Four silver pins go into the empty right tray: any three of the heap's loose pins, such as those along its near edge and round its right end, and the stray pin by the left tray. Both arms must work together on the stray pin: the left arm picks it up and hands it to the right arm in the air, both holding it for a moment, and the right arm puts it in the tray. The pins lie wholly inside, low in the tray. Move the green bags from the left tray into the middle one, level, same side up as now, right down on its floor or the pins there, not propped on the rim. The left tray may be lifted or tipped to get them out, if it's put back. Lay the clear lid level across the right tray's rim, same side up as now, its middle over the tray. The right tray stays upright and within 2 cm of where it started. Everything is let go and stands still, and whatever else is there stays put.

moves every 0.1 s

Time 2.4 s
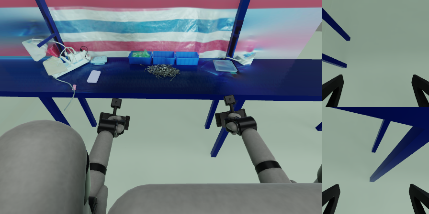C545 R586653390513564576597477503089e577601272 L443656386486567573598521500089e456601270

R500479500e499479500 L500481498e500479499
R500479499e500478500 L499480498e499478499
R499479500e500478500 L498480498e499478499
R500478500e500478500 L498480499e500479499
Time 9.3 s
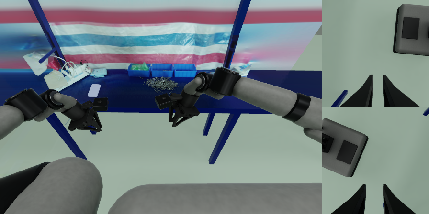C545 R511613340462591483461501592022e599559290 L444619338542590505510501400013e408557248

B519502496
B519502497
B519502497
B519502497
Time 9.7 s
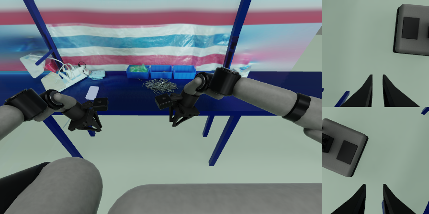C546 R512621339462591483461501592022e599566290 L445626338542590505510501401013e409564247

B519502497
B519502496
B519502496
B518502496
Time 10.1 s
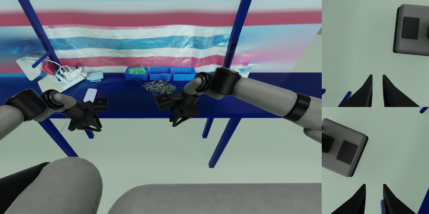C546 R511616341462591483460501592022e598561291 L444622339542590505510501401013e408559248

B518502497
B518502497
B519501497
B519501497
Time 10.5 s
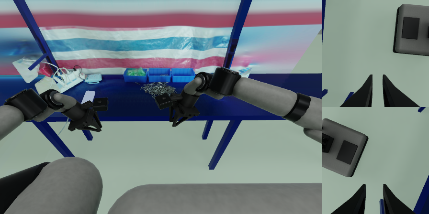C546 R511616341462591483460501592022e599561292 L444622339542590505511501401013e409559248

B519501496
B519501496
B518502497
B518502497
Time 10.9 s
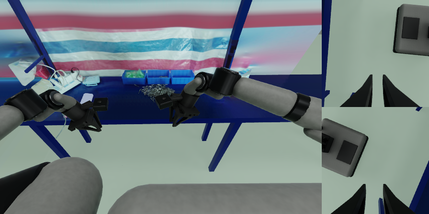C546 R509615341462591483460501592022e597560292 L442621339542590505510501401013e406558248

B519502497
B519502496
B519501496
B519501496
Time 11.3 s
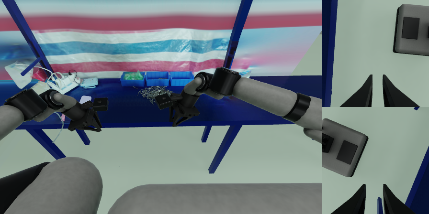C546 R511614339462591483461501592022e598559290 L444620338542590505510501400013e407558247

B519501497
B518501497
B518501497
B518501497
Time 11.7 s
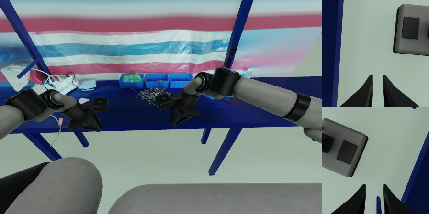C545 R508615343462591483461501592022e596560293 L441621341542590505510501401013e405558250

B519501497
B519501496
B519501496
B519501496
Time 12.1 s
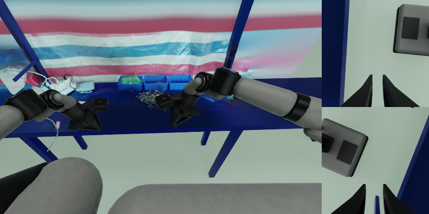C546 R513618344462591483460501592022e601563295 L446624341542590505511501401013e411562250

B519501497
B519501497
B519501497
B518501497
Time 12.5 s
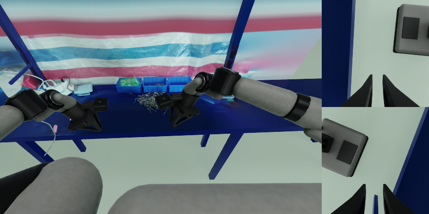C545 R510613340462591483460501592022e598558291 L443619338542590505511501401013e407556247

B518501496
B518500496
B519500496
B519500497
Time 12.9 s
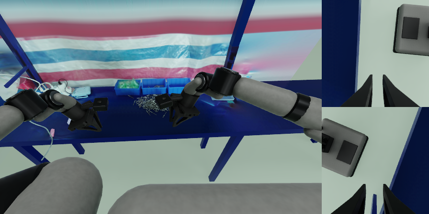C546 R509617340462591483461501592022e596562290 L442622339542590505510501400013e405560248

B519500497
B519500497
B519500497
B519500497
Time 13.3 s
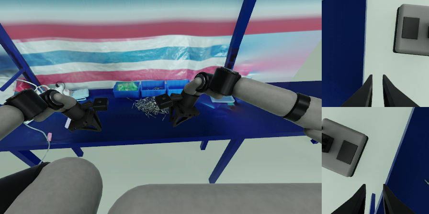C546 R511617341462591483461501592022e598562292 L444622340542590505510501401013e408560249

B519500496
B519500496
B518500496
B518500497
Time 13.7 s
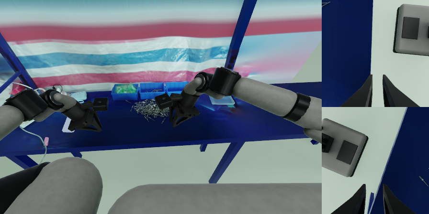C546 R508614341462591483460501592022e596559292 L442620339542590505511501401013e406557248

B518500497
B519499497
B519499496
B519499496
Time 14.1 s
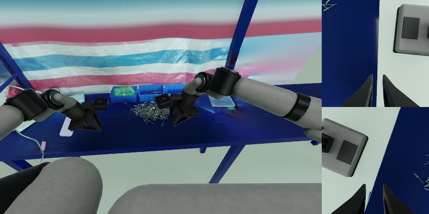C545 R510616341462591483460501592022e598561292 L443622339542590505511501401013e408559248

B519500496
B519500497
B519500497
B519500497
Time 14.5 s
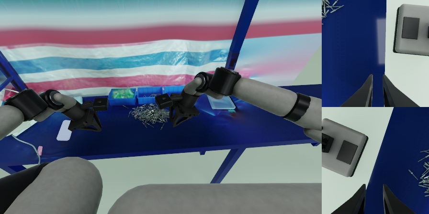C546 R511615339462591483461501592022e599560289 L445621337542590505510501401013e408559247

B519500497
B519500497
B519500496
B518499496
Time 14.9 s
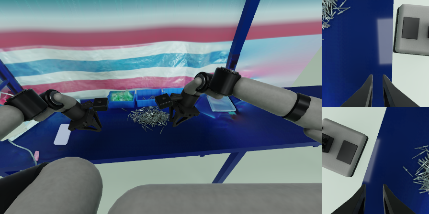C546 R509613342462591483460501592022e597558293 L443619341542590505510501401013e407556250

B518499496
B518499497
B519500497
B519500497
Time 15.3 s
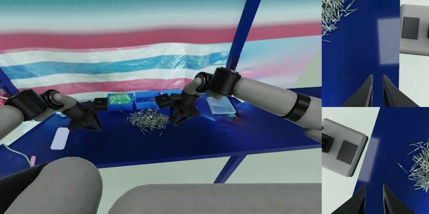C546 R512618345462591482459501591022e600563296 L445624342542590505512501401013e410561251

B519500497
B519500497
B519500496
B519500496
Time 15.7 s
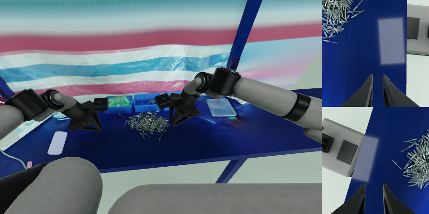C546 R510616341462591483461501592022e597561291 L443622340542590505509501400013e407559249

B519500496
B519500497
B519499497
B519499497
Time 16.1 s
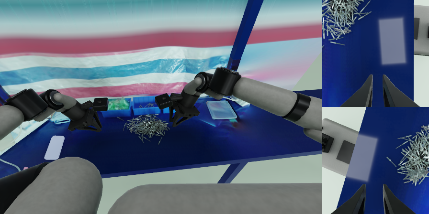C545 R512617340462591483461501592022e599562290 L445623339542590505510501400013e408560248

B519499497
B519500496
B519500497
B519500497
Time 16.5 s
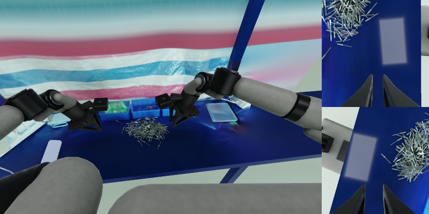C546 R510614342462591483461501592022e598559292 L443620340542590505510501401013e407558249

B519500496
B518500496
B518500496
B518500497
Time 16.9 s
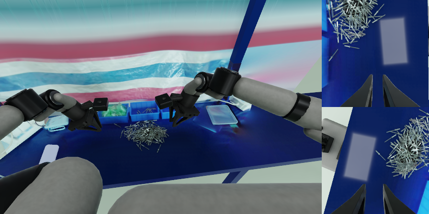C546 R512616340462591482460501592022e600561291 L445622338542590505511501401013e410559246

B519500497
B519500497
B519499497
B519499496
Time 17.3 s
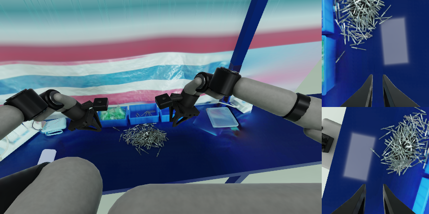C546 R513612340462591483460501592022e601557290 L447618338542590505511501401013e411555247

B519499496
B519500497
B519500497
B519500497
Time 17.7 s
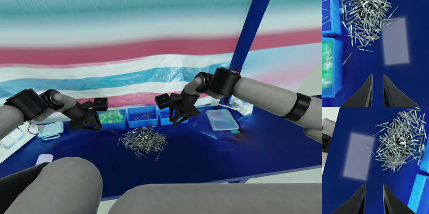C546 R511614341462591483461501592022e599559291 L444620340542590505510501401013e408557249

B519500497
B519500496
B519500496
B519500496
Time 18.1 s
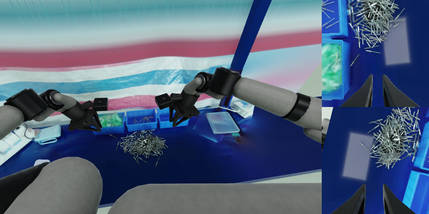C545 R512615341462591482460501591022e600560292 L445621339542590505511501401013e410558247

B519500497
B519500497
B519499497
B514499498
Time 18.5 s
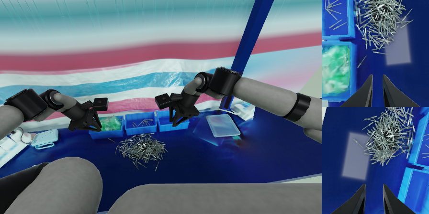C545 R511615339462591483460501592022e599560289 L444621337542590505511501401013e409558246

B509499498
hold
hold
hold
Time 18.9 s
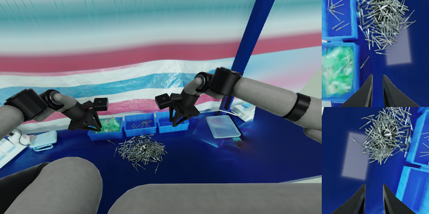C546 R511613343462591483461501592022e598558293 L444618341542590505510501400013e408555251

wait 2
L502504500501505506500
L504508501503510512500
L507510501504513514500
L505507504505514514500
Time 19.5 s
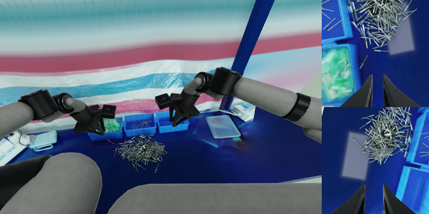C546 R511612343462591483461501592022e598558293 L446623340529596502497503400013e407546257

L502504506505514515500
L503508508506514515500
L505519496502514515500
L506523491500513513500
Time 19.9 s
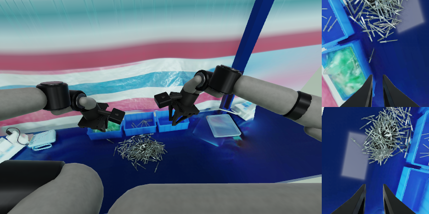C545 R514612341462591482459500591022e602558293 L451624340510599506478508403013e414532264

L505517498502513514500
L503513502504513515500
L504513501504513514500
L505517498503513514500
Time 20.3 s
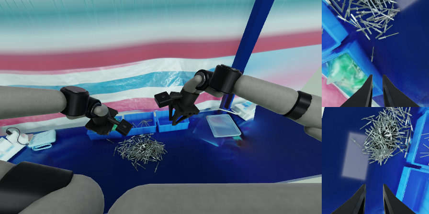C545 R514612341462591482459501591022e602558293 L452629341491599511460506409013e418528272

L505517501503513514500
L505518501503513514500
L501525502503512512500
L500528502502510509500
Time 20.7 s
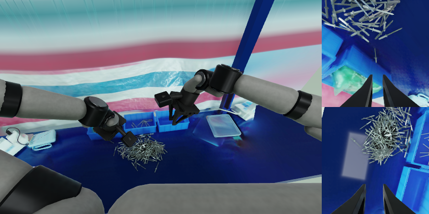C545 R514611341462591482459501591022e603558293 L453636342476595517444501417013e424528281

L498524502501506506500e517504522
L498518504501503503500e515501518
L496515503
L494514501
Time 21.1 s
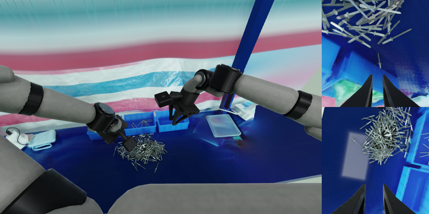C545 R514611341462591482459501591022e603558293 L452642344472594520440500420013e429529288

L496514498
L497511501e508501509
L498510501e509499510
L497509500
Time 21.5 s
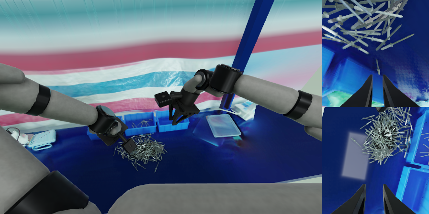C545 R514611341462591482459501591022e603558293 L451645345472594520441500420013e430530290

L497509501
L498509499
L500507497
L500504498
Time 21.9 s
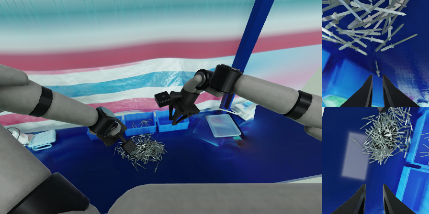C545 R514611341462591482459501591022e603558293 L450647345472594520441500419013e431531290

L501503499
L500503499
L500502499
L500502499
L500502499
L500502499
L500502499
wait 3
L499505500
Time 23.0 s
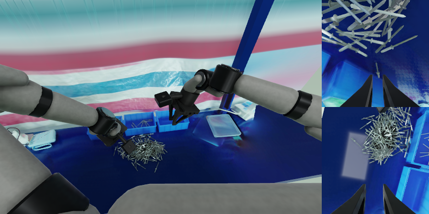C545 R514611341462591482459501591022e603558293 L450648345472594520441500419013e431532291

L499509500
L500508499
L501506500
L500505503
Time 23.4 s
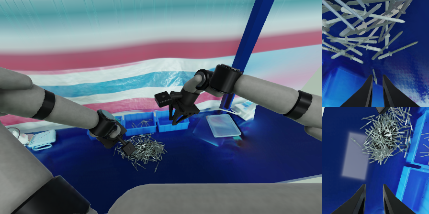C545 R514611341462591482459501591022e603558293 L449651344472594519442499419013e431534291

L500505503e505501505
L500505502e506500505
L500504501
L498503501
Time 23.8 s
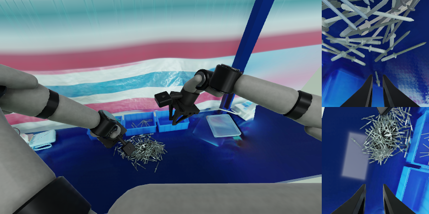C545 R514611341462591482459501591022e603558293 L449652345472594520441500419013e433534293

L500504500
L500503501
L500504500
L501504500
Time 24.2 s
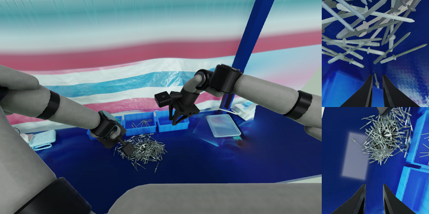C545 R514611341462591482459501591022e603558293 L449653345472594520441500419013e433535293

L501504500
L501503500
L500503500
L501503500
L501503500
L501503500
L501503500
L500503500
L500503500
L500503500
L501503500
L501503500
L501503500
L501503500500500500495
L501504500500500500495
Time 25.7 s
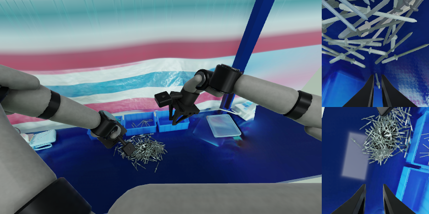C545 R514611341462591482459501591022e603558293 L449653346472594521441500420008e433535293

L500504499500499500495
L499504497500499500495
L498504496
L498504496
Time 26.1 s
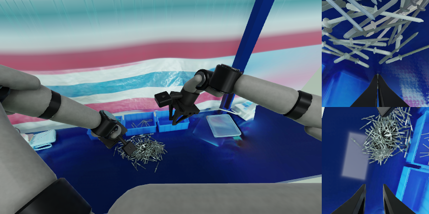C545 R514611341462591482459501591022e603558293 L449653347473594521440501420001e433535293

L498504496
L499504496
L499504496499500500506
L499504496
L498503496
L498503496
L498503497
L498503497
L498503497
L498503496
L498503497
R495503500505495504500 L501493495
R490505501509490508500 L504482492
R487507501511489509500 L509474493501503498500
R488509500510489508500 L510469501505506496500
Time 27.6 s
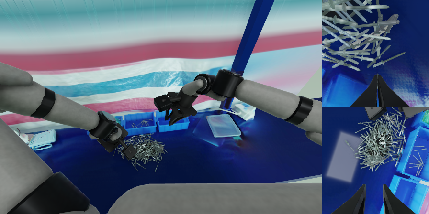C545 R509612341455588487447485584022e604560291 L452649340475595519438500421001e431530291

R489508501511489509500 L510473504507509494500
R489508503511489509500 L513479502507511493500
R490510502510489508500 L512483501506511493500
R488509501510489508500 L513484502506511493500
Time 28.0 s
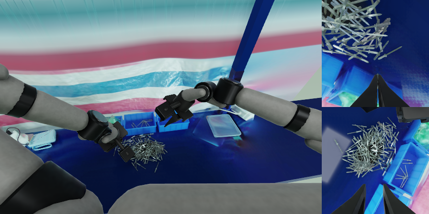C545 R505614341446584492437466570022e604564289 L456643339487595528429511431001e429524287

R487507501511489509500 L511485503506511493500
R485506501511488510500 L512486502506511492500
R486507501511489509500 L512487502507511492500
R486508501510489509500 L512487502507511493500e501489497
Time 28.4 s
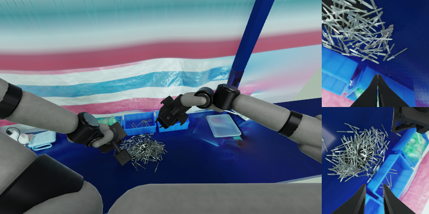C545 R500616342437577494432448552022e602568289 L460640337502593536421523443001e427520284

R485507500510488509500 L512487501506511493500e503489498
R485506501511488509500 L512487501506512493500
R484505499511488510500 L512488501506512493500
R484506499510489510500 L512488500505511493500
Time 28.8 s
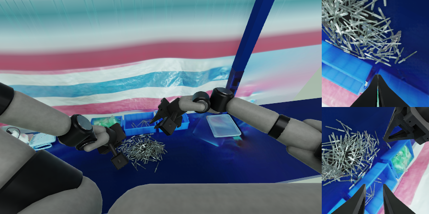C545 R495618342428569494433433531022e597573290 L464637336517590540417535457001e427518283

R485507500510489509500 L512488500505511493500
R485506499510488509500 L512488500506512493500
R483505499510488510500 L511488499506512493500
R482506498510488510500 L510488499506511493500
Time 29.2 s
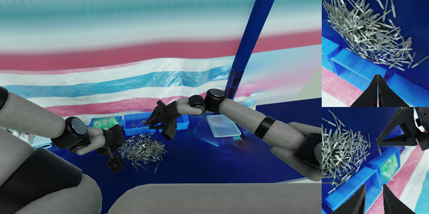C545 R490620343421561491439421508022e590577292 L469634333533585542416546472001e427517282

R477510497510488509500 L510488500506511494500e491503489
R475511496508489508500 L509489501505510495500e488506486
R480507495505492506500 L507491504504506495500
R484505496502496504500 L504493505503503497500
